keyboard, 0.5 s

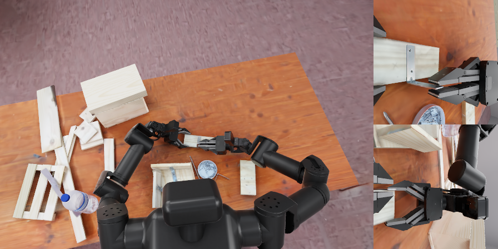R 49 1156 404, -96 26 11, 11 -1 99, 11. L -22 1207 449, 82 57 -9, -12 1 -99, 64. Camera 1226, -2 91 41, 100 2 0

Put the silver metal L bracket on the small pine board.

R> d16 r3 s6 z7 L> x41
